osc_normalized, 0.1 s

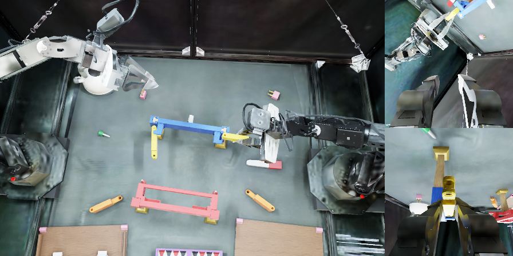R 84 -146 134, 9 71 -70, -99 11 -2, 14. L 140 84 333, 0 -89 -46, 75 31 -59, 27. Camera -184 -12 924, 35 0 -94, 4 -100 1

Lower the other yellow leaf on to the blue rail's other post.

[0.000, 0.000, -0.002, 0.000, 0.000, 0.000, 1.00, 0.000, 0.000, 0.000, 0.000, 0.000, 0.000, 0.13]
